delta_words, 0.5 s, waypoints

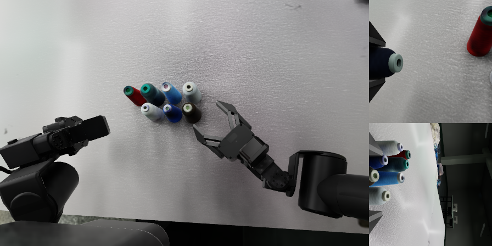R -41 553 107, -69 13 71, 72 2 70, 73. L -400 581 81, -20 94 28, 25 33 -91, 43. Camera 698, -17 97 16, 98 17 0

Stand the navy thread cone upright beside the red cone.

R right 47 up 48 away 6 tipaway 0 open 34 L right 12 up 16 away 4 tipaway 6 cw 2 tipright 16 close 43
